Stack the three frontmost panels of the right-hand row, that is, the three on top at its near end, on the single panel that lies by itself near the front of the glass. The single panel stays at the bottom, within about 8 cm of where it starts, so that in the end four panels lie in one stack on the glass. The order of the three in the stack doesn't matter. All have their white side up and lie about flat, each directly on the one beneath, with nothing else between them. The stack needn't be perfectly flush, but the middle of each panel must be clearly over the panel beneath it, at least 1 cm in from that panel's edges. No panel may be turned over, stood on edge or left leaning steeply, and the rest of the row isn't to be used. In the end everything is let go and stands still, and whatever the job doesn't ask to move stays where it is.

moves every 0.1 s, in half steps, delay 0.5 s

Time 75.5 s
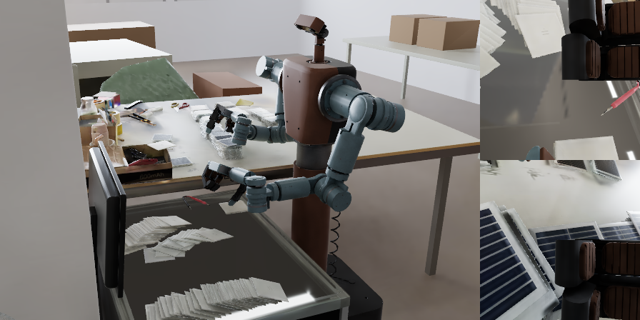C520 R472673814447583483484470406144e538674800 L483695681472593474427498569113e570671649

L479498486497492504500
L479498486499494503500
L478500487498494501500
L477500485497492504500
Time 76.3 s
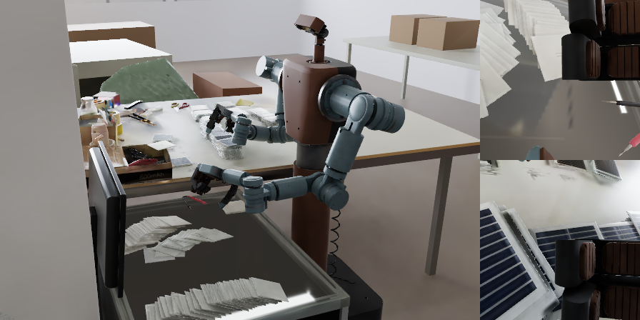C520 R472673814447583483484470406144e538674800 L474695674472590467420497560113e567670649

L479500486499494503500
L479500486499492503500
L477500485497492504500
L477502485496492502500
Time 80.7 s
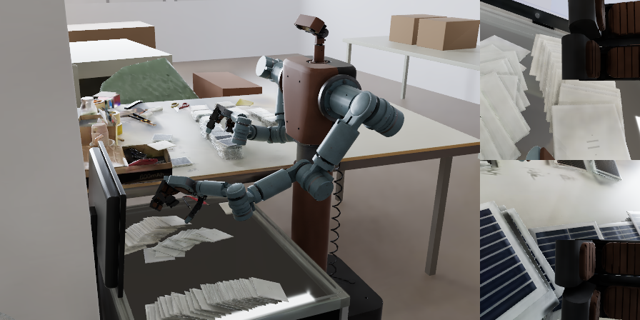C520 R472673814447583483484470406144e538674800 L445699654473583451407491535113e554658647

L501504497
L499506498
L500506500
L500504500
L499504498
L499504498
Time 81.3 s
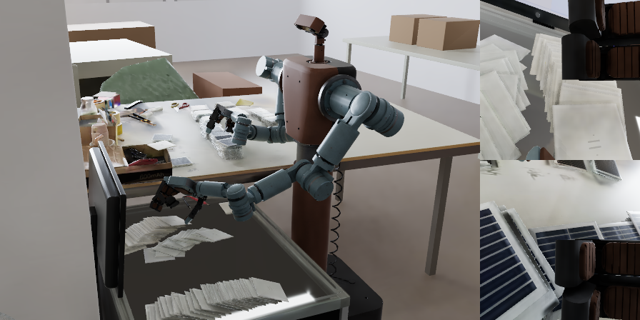C520 R472673814447583483484470406144e538674800 L445700654473583451407491535113e554658647

L500504500
L500504500
L499504498
L500504500
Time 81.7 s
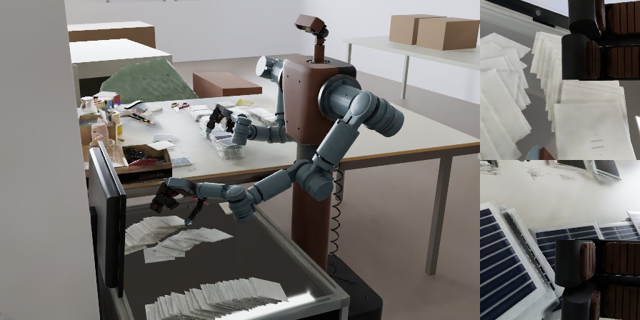C520 R472673814447583483484470406144e538674800 L445701654473583451407491535113e554658647

L500506500
L500506500
L500504500
L500504500
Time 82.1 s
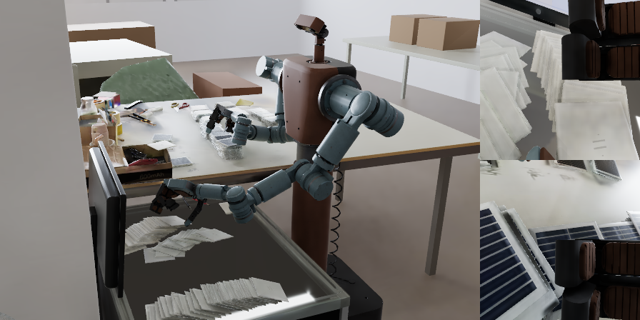C520 R472673814447583483484470406144e538674800 L445702654473583451407491535113e553658647

L500504500
L500504500
L500504500
L500504500
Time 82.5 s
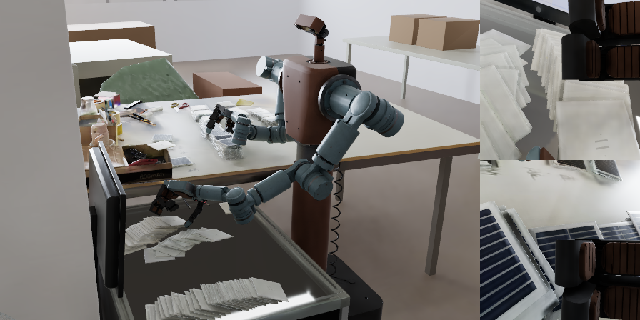C520 R472673814447583483484470406144e538674800 L445703653473583451407491535113e553658647

L500500500
L500500500
hold
hold
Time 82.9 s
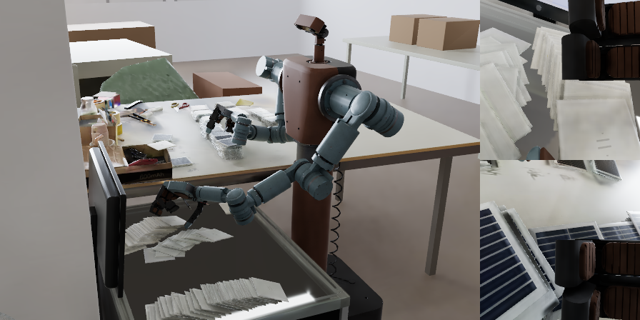C520 R472673814447583483484470406144e538674800 L445704653473583451407491535113e553657646

L498500501500500500491
L499500503500500500491
L499502503500500500486
L496504502500500500489
L496502502
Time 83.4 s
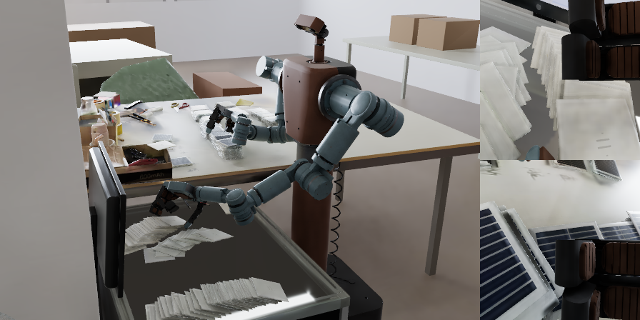C520 R472673814447583483484470406144e538674800 L445704654473583451407490535113e553657646

L499502503
L499502503500500500489
L499502503500500500489
L499502503500500500487
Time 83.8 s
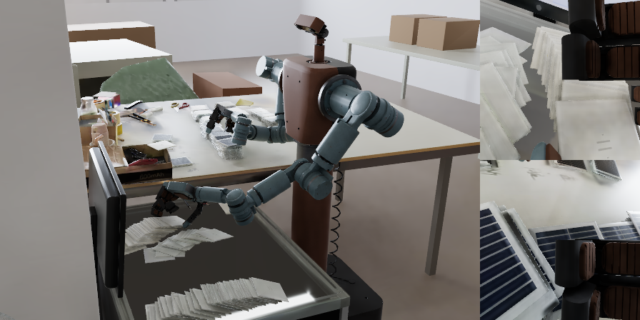C520 R472673814447583483484470406144e538674800 L444704653473583451407490535096e552657646

L500502500500500500490
L500500500500500500491
L500500500500500500492
L500502500500500500492
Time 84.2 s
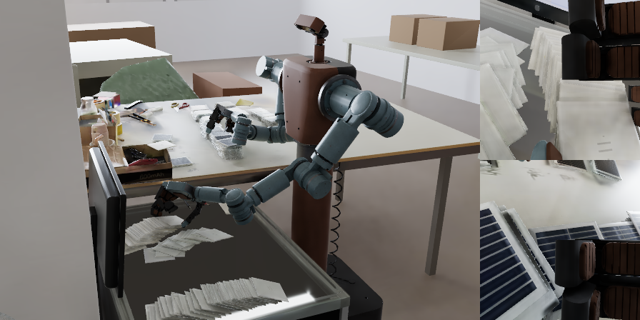C520 R472673814447583483484470406144e538674800 L443704654473583451407490535092e552656646

hold
hold
hold
hold
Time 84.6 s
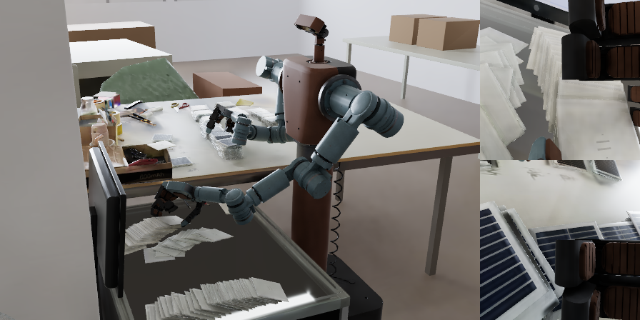C520 R472673814447583483484470406144e538674800 L443704654473583451407490535090e552656647

L500498500
L500494500
L503486501503500496490
L504480503506500495490
L504472504509500491490
L509466509512500489490
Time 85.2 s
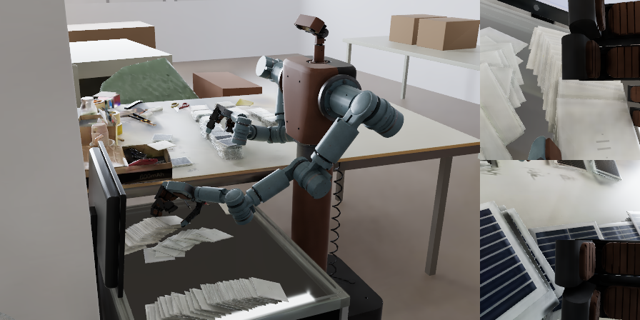C520 R472673814447583483484470406144e538674800 L443704654473583451407490535089e552656646

L504480503
hold
hold
hold
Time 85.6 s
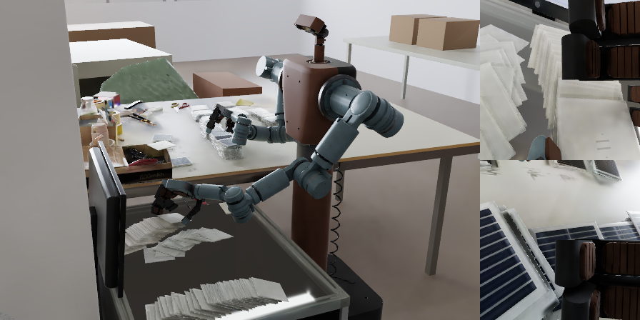C520 R472673814447583483484470406144e538674800 L444702655477586455406493534089e552656646

hold
L509498509501502497490
L519496515501506497490
L520498517500508500490
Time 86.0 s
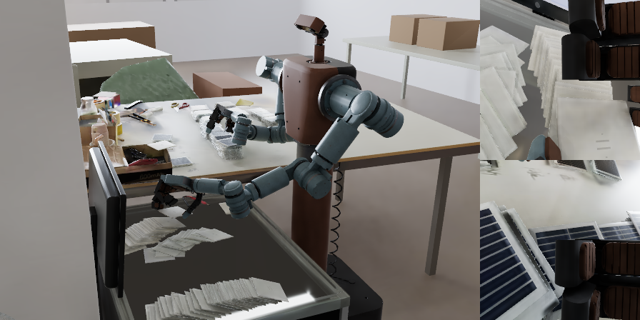C520 R472673814447583483484470406144e538674800 L445698655479588458406494533089e552656646

L515500512
L517500512502504499490
L521500514501506497490
L521500514501508497490
L522500516502508499490
L523500515502506499490
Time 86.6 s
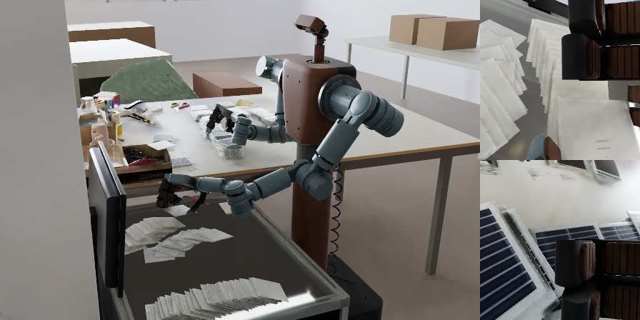C520 R472673814447583483484470406144e538674800 L449698658479589459407495537088e554659647

L523500515501506497490
L521500514501508497490
L517500512502506499490
L520502512502506499490
